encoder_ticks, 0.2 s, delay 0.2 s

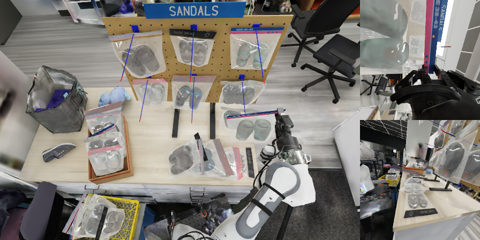R joints -44 -27 -21 -113 83 135 -7, 306 -484 697, 95 -31 7, -4 11 99, 34. Camera 10 -1 1447, 48 -12 -87, -35 -94 -6
1549,1736,1811,768,2994,3590,1973,34

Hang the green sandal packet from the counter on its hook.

1546,1742,1826,784,3016,3595,1972,0
